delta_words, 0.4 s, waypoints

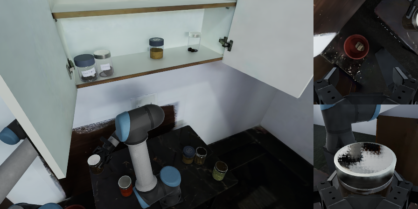R -401 966 624, -56 35 -75, -80 1 60, 77. L -607 779 603, 0 100 -1, 92 0 -38, 85. Camera 1099, 0 61 79, 100 0 0

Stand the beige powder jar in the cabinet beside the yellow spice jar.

R right 102 up 92 away 100 tipnear 3 cw 28 tipright 5 close 22 L right 0
